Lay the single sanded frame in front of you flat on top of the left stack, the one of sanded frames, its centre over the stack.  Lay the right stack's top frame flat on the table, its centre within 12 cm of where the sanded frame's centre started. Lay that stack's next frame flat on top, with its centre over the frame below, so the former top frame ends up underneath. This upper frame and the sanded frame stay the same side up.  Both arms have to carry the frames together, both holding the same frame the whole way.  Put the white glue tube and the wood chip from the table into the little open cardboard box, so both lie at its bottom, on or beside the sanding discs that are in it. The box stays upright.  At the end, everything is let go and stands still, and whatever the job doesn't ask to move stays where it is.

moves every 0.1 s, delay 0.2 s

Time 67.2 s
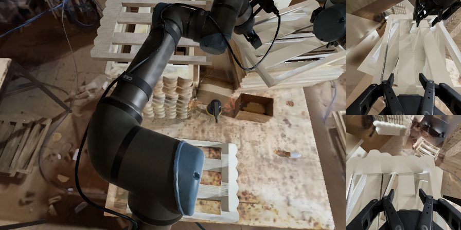C566 R641646391538591516538500408074 L576646391554581521538499407074

R500502499 L500504499
R500502499 L500504500
R500501500 L500505499
R500501500 L500503500
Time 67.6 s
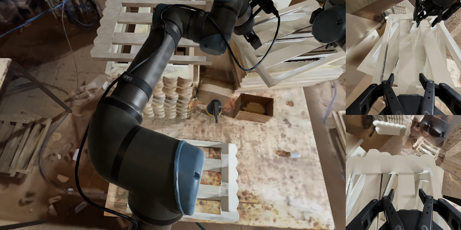C566 R641647391538591516538500408074 L576647391554581521538499407074

L500503500
hold
hold
hold
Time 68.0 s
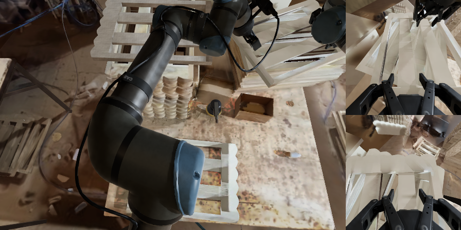C566 R641648391538591516538500408074 L576648391554581521538499407074

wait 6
R500499500500500500460 L500498500500500500460
R500497500500500500460 L500497500500500500460
R500496500500500500460 L500497499500500500460
R499495500500500500460 L500497499500500500460
R499491499500500500460 L500491498500500500460
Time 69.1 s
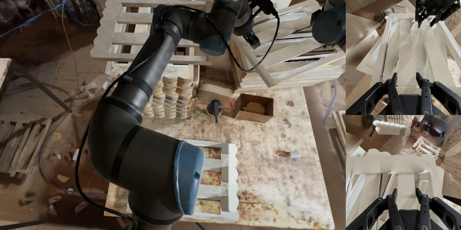C566 R641647391538591516538500408054 L576648391554581521538499407054

R499486498500500500460 L500486498500500500460
R499484498500500500460 L500483497500500500460
R499486494 L500485493
R499489489 L499488488
